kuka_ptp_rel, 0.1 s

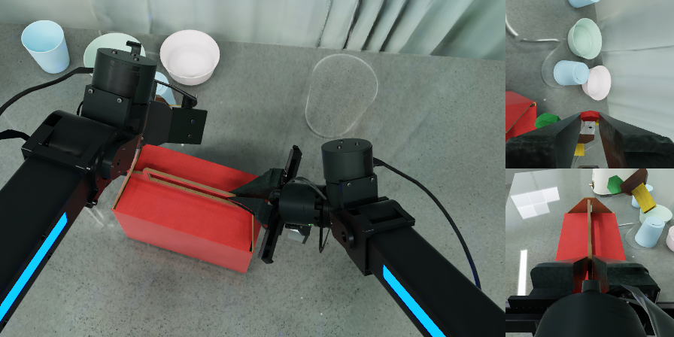R joints 13 107 66 -6 -48 140, 408 -29 201, 27 82 -51, 95 -31 -1, 5. L joints -19 114 99 -31 -14 87, 532 117 267, 70 1 -72, 70 -19 68, 19. Camera 168 6 853, 40 -9 -91, -2 -100 8

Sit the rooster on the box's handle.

R: PTP_REL {A1 0.01, A2 0.03, A3 0.22, A4 -0.41, A5 0.03, A6 -0.25}
R: GRIP(0.0)
L: PTP_REL {A1 -1.40, A2 -2.10, A3 -2.16, A4 1.30, A5 -0.33, A6 6.69}
L: GRIP(7.1)
